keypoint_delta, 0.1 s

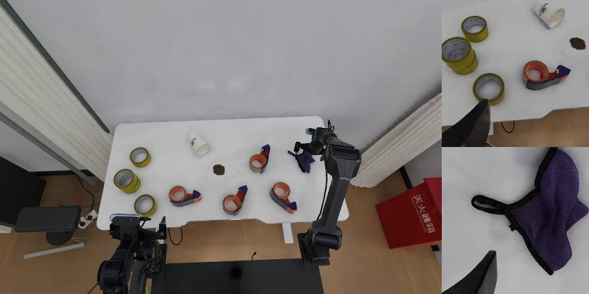R 418 1091 536, 3 100 5, 95 -1 -30, 115. L -267 824 169, 3 68 73, 100 -2 -2, 124. Camera 1180, -2 88 47, 100 2 0

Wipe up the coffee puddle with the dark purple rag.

R506551510505499503496499506
